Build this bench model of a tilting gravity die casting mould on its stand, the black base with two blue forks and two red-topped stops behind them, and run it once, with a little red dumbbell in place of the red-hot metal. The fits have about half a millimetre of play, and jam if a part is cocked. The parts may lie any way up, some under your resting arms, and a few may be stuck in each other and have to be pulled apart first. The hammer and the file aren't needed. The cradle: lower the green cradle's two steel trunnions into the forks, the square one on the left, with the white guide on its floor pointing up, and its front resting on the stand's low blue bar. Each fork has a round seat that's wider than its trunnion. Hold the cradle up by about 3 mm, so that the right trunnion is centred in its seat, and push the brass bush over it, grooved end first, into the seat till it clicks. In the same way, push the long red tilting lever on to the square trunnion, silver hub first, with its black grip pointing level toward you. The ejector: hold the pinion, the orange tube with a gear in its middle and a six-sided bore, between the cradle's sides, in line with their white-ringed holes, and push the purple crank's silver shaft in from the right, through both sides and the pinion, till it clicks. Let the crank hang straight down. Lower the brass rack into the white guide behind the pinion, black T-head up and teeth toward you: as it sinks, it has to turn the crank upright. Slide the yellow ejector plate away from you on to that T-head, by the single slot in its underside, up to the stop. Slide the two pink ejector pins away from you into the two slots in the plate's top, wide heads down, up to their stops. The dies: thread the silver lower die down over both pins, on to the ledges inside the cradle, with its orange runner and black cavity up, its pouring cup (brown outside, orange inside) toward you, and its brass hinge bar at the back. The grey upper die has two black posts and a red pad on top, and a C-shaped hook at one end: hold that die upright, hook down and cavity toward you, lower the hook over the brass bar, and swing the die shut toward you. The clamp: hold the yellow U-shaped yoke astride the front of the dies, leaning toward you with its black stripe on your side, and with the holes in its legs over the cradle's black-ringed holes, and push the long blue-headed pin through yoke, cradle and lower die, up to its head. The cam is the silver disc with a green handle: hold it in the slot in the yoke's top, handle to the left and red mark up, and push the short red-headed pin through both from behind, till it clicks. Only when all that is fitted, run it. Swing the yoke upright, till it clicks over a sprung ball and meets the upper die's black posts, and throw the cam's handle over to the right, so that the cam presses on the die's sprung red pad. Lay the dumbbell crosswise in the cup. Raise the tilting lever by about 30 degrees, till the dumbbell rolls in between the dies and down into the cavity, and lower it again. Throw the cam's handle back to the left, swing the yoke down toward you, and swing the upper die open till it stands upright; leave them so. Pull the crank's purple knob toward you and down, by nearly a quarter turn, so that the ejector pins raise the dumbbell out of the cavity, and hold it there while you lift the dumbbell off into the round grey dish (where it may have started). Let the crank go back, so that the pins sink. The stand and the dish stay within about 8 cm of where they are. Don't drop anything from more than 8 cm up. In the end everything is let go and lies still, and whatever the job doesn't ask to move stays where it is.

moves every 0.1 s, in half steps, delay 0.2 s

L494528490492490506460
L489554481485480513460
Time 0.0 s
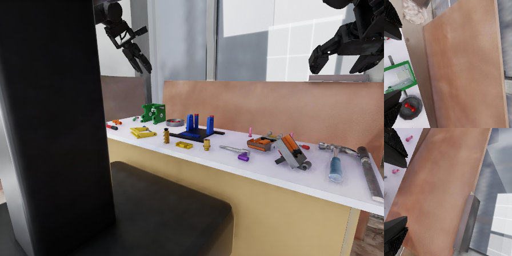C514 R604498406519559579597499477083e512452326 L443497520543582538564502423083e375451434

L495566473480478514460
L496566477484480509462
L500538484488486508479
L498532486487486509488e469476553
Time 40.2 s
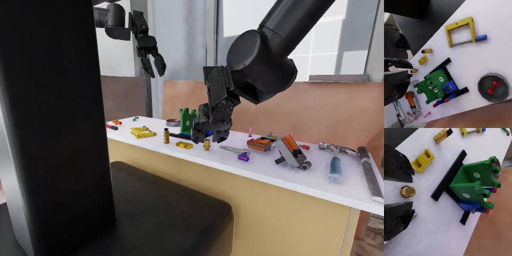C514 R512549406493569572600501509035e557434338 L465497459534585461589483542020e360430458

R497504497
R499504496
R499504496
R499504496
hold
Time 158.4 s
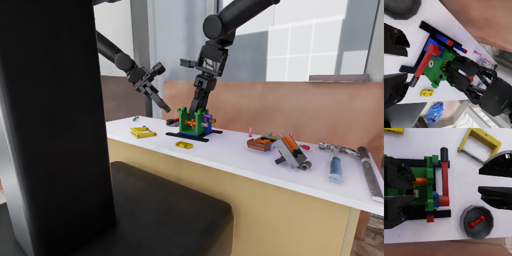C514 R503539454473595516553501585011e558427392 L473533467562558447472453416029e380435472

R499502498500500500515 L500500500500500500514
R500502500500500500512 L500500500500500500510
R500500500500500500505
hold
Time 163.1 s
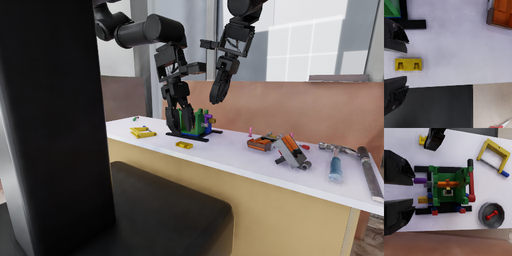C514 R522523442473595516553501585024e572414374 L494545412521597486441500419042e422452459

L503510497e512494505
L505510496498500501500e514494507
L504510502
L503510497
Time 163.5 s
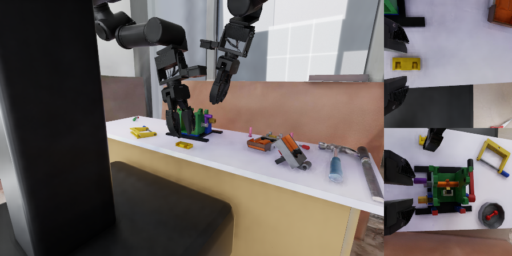C514 R522523442473595516553501585024e572414374 L494547412520597485441500419042e423452459

L502510496
L503510495
L502512496
L500512494
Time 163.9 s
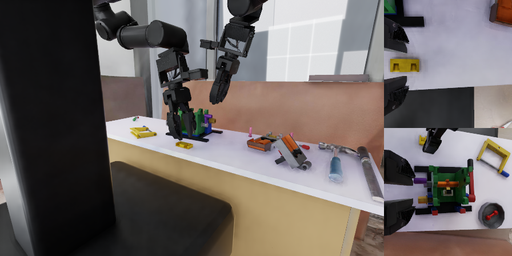C514 R522523442473595516553501585024e572414374 L495549412520597485441500419042e424451458

L502510496
L502510493
L503510495
L502512493
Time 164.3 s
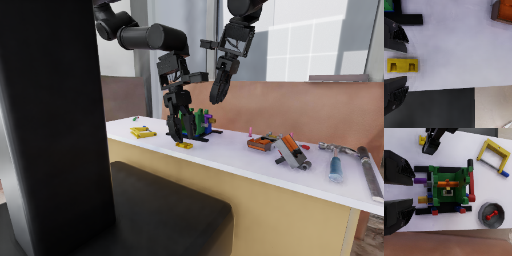C514 R522523442473595516553501585024e572414374 L495551412520597485441500419042e425452458

L503512495
L500510494
L500510494
L502512493
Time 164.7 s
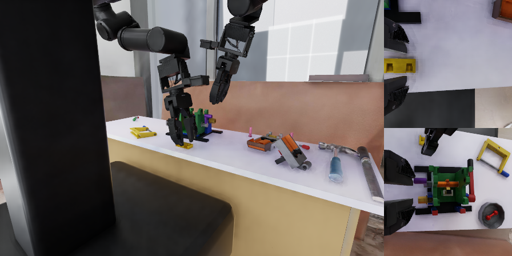C514 R522523442473595516553501585024e572414374 L496553411520597485441500419042e426452457

L502506496
hold
hold
hold
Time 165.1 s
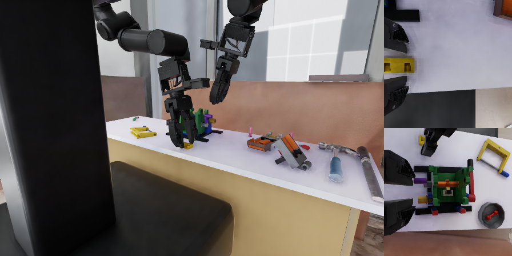C514 R522523442473595516553501585024e572414374 L496555411520597485441500419042e426452456

hold
L500500497498500501460
L500500497498500501460
L501500502500500500468
L500500500500500500474
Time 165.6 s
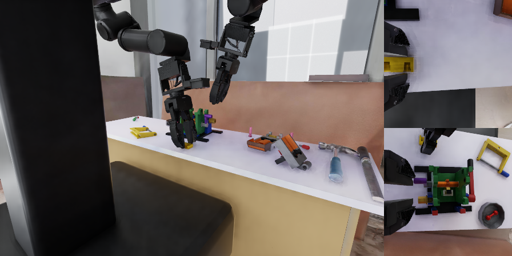C514 R522523442473595516553501585024e572414374 L496555410520597485441499419029e427452456

L500500500500500500474
L500500500500500500474
L500456500
L500410500
L511434504
L508480506
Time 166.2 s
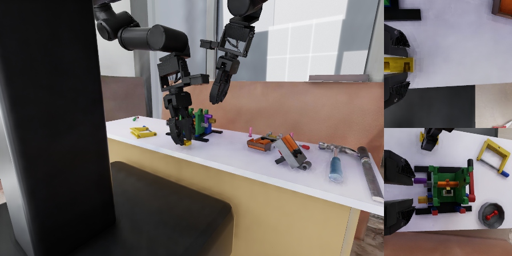C514 R522523442473595516553501585024e572414374 L495549410518597484441498420027e426452457

L497502505
L498500504
hold
hold
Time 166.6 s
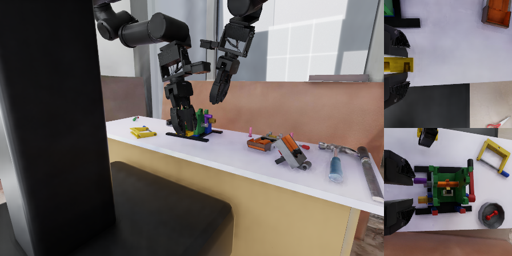C514 R522523442473595516553501585024e573414373 L496544410520597484441499419027e426451459

R502504490508504509500 L501474517
R503506479516508518500 L505448530
R507512471513510518500 L513446534500496497490
R499510472513510518500 L512448539
R502510472516510518500 L509446545502496499490
R507512471511510517500 L512452545
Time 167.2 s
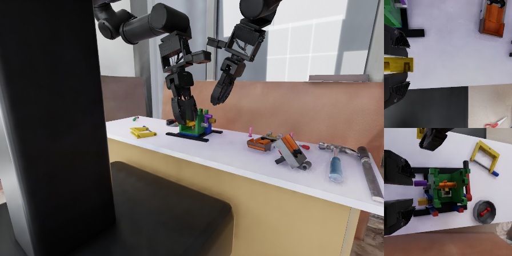C514 R522523440463589527557499582024e574414362 L497535415520597484441499419027e425449462

R505514472511510517500 L513458546502496499490e505474537
R505512472516510518500 L512460558500494500490e506466544
R508514469511508517500 L518464561502494499490
R507516468511510517500 L518480564503494497490
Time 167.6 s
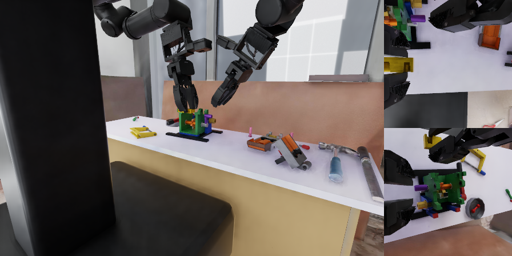C514 R523524435454579539563498578024e574414351 L498526423520597485443499418027e425445468

R505512472513510518500 L513492562
R508516467510508515500 L512498563502496499490
R507512481505506509500 L507500539
R505510485504506507500 L503510529503496500490e505478522
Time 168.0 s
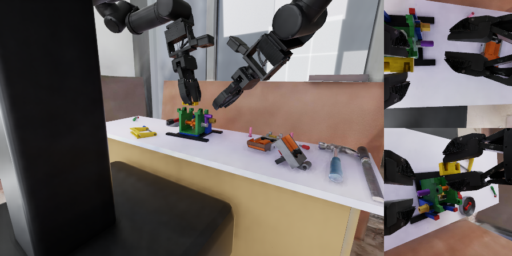C514 R523525431447568550567499574024e572415345 L501522435522597486446500416027e425439475

R502504487506504508500 L504518523e507476520
R504508486505504506500 L503518531
R501508489505504506500 L501514523
R498508491502504506500 L501512520
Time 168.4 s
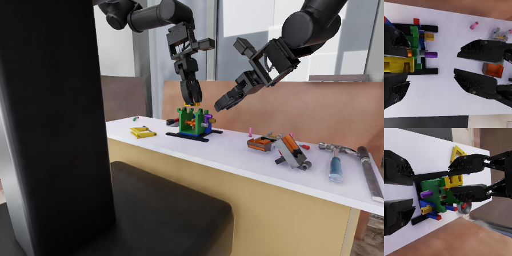C514 R524526428445563554570499572024e571417343 L503524441522597487448501415027e425435479

R501508492501502504500 L501510517
R500504494503502503500 L502508514500498500490
R499504493503502503500 L500508513
R498504494501502504500 L500508513
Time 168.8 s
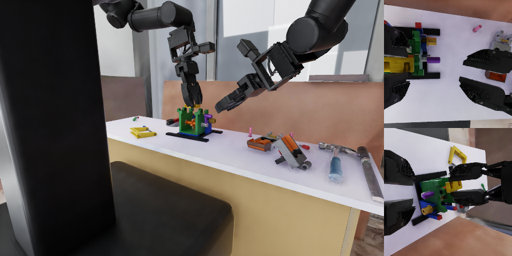C514 R525527426444559557571500570024e570418343 L503526444522597487448501415027e426434480

R499506496501502504500 L500508513e505488509
R497504497 L501506510e505488509
R497504497 L499504508
L500502506
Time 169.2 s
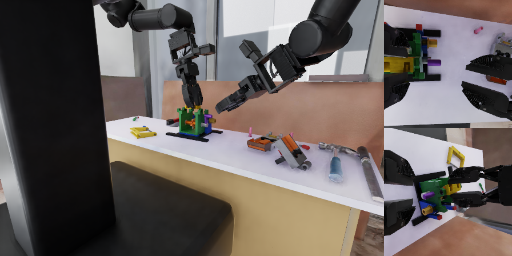C514 R525527425443557559572500570024e569419343 L504527445522597487448500414027e426433481

hold
hold
hold
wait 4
L500504500
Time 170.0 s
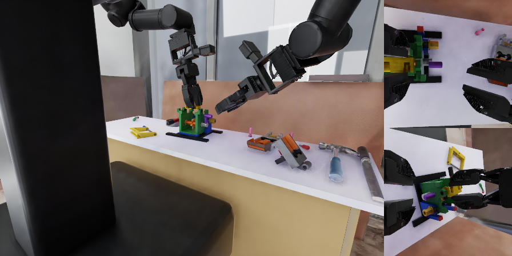C514 R525528425443557559572501570024e569420343 L504527446522597487448501414027e426432482

L500510500
L500512500
L499508498
L499508496
L500510497
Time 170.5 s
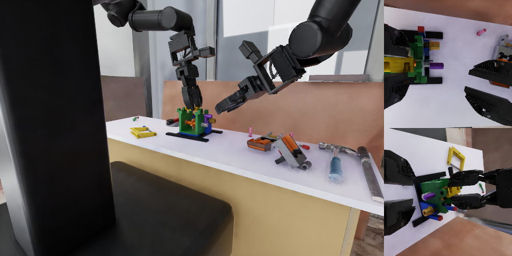C514 R524528425443557559572501570024e569420343 L503529447522597488449501414027e426432482

L500512497
L502506496
L500506494498500501490
L502510496
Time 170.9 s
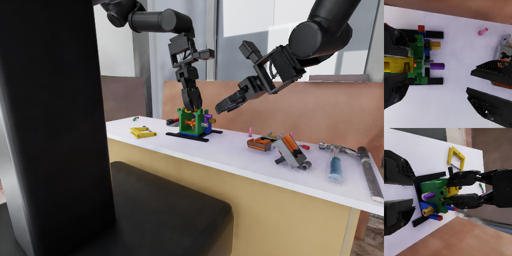C514 R524527425443557559572501570024e569420343 L503531447522597488449501414027e426433481

L500512497
L499508496
L500508494
L502510496
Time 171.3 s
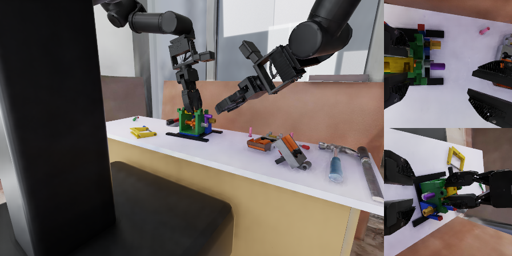C514 R525527425443557559572501570024e569420343 L503533447522597487449500414027e426433481

L502512496
L500506497
L500506497
L502510496
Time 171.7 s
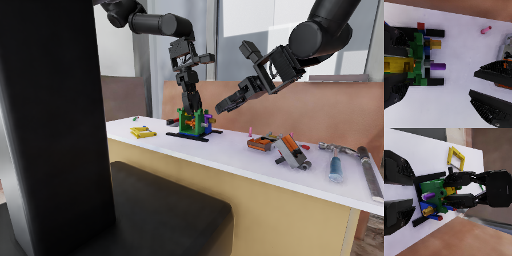C514 R525527425443557559572501570024e569420343 L503534447522597487449500414027e426434480

L500512497
L500508494
L502508496498500501490
L502510496
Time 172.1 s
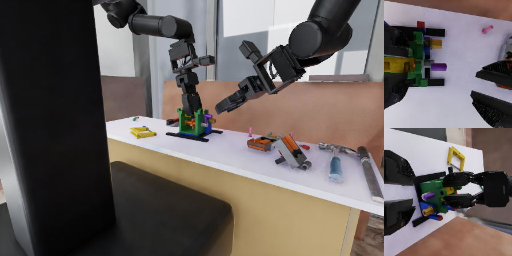C514 R525527425443557559572501570024e569420343 L503536447522597487449500414027e427434480

L500510497
L499506496
L500504497
L500504500
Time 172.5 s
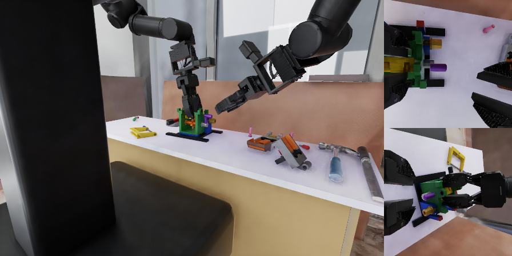C514 R525527425443557559572501570024e569420343 L503538447521597486449499414027e427434480

L501502502
L503502503
hold
hold
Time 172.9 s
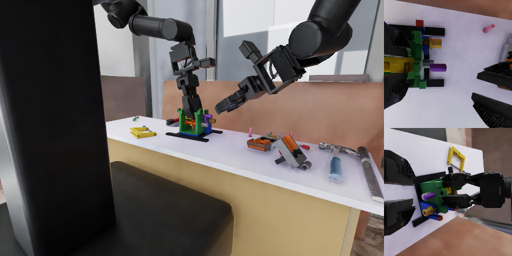C514 R525527425443557559572501570024e569420343 L504538447521597486449499414027e427434479

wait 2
L501500504
L504500507
L505500512
L504500507
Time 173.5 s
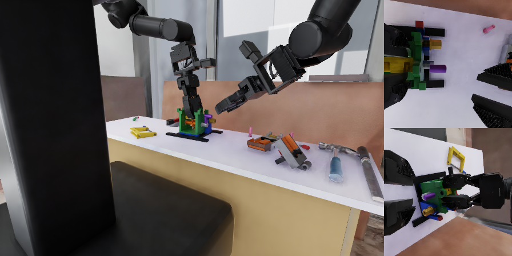C514 R525527425443557559572501570024e569420343 L504538448521597486449499414027e428434480

L505500509
L505500509
L506500510
L504500507
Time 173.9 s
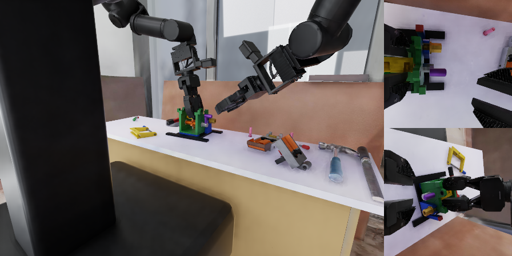C514 R525527425443557559572501570024e569420343 L505538449521597486449499414027e428434480

L504500507
L505500509501500502490
L508500512
L505500506
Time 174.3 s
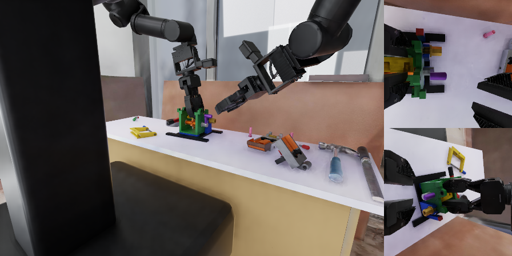C514 R525527425443557559572501570024e569420343 L506538451521597486449499414027e429433480

hold
hold
hold
hold
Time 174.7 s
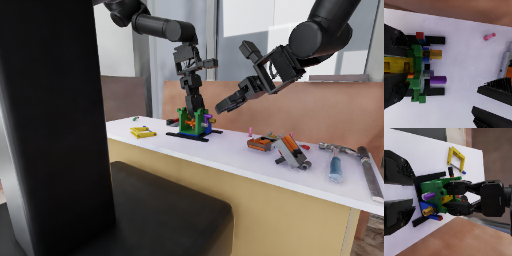C514 R525527425443557559572501570024e569420343 L506538452520597487449499414027e430433480

L500500500500500500515
L500500500500500500515
L500500500500500500513
L500500500500500500506
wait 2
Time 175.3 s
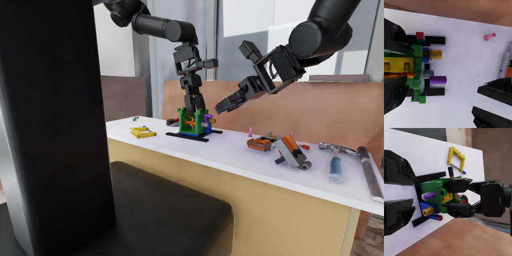C514 R525527425443557559572501570024e569420343 L506538452520597487449499414040e430433480

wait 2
R529506509495502494500 L495476504
R555514519488502489500 L491452505
R565510527488502486500 L495446510
R569512528487502485500 L495444510
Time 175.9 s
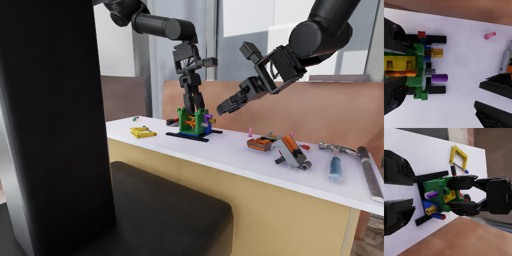C514 R527529426444560557572501569024e570419343 L505535452519597487449499414040e429432481

R569512525486500486500 L492442509
R566510528488500486500 L495444510
R567512527487502485500 L501468507
R566512525486502486500 L503490503
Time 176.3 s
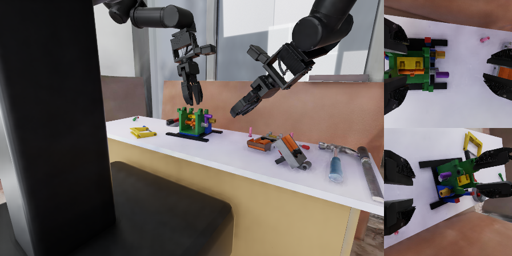C514 R541532430451571550573501569024e571417347 L503524453520597487449499414040e426428485

R562508526488502486500
R540504519494502490500
R532504512494500492500
R533506511492500494500
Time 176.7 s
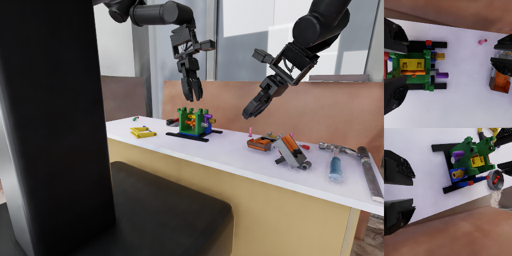C514 R553535434459580544574501568024e572416352 L503522454520597487449499414040e426427486

R534504516495500494500
R529504512495500494500
R523504509495500494500
R519500507e498504501
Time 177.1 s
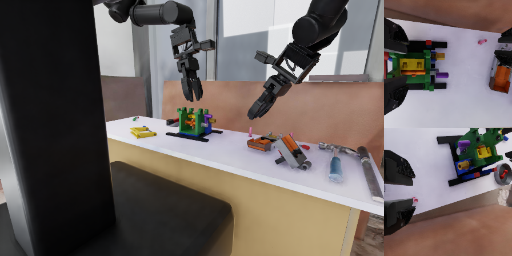C514 R558536436462583540574501568024e573417355 L503522454520597487449499414040e426427486

R517500504497500497500e497506500 Le505490506
R513504502 Le505488506
R511504504497502497500 L501500504
R513504502
